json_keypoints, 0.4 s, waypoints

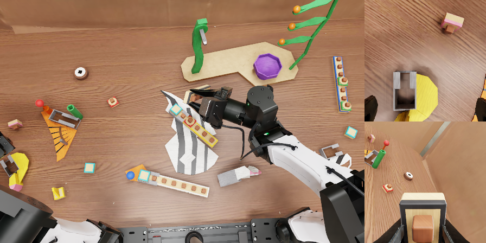R 351 2 232, 47 87 -14, 73 -30 61, 31. L 264 578 122, 39 18 -90, 59 -80 9, 88. Camera 44 46 888, 34 -2 -94, -6 -100 0
{"right": {"points": [294.7, -102.7, 248.0, 332.2, 9.6, 216.1, 369.5, -5.5, 247.4]}, "left": {"points": [217.0, 555.9, 230.4, 296.1, 534.5, 127.4, 232.1, 621.3, 117.1]}}

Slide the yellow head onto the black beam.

{"right": {"points": [294.6, -102.8, 248.0, 343.4, 5.0, 225.7, 358.0, -0.9, 237.9]}, "left": {"points": [204.3, 538.8, 172.5, 283.6, 532.2, 67.7, 216.7, 617.0, 67.4]}}
